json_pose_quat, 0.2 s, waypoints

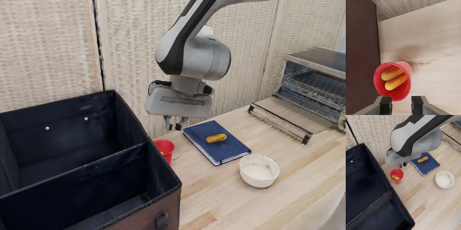R 464 156 140, -9 31 -95, -14 -94 -30, 21. Camera -78 520 556, 72 -48 -50, -55 -84 2
{"arm": {"position": [0.464, 0.156, 0.140], "rotation": [0.155, -0.985, 0.062, 0.054], "gripper": 0.021}}

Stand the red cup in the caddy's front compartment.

{"arm": {"position": [0.465, 0.153, 0.135], "rotation": [0.137, -0.990, 0.025, 0.028], "gripper": 0.022}}
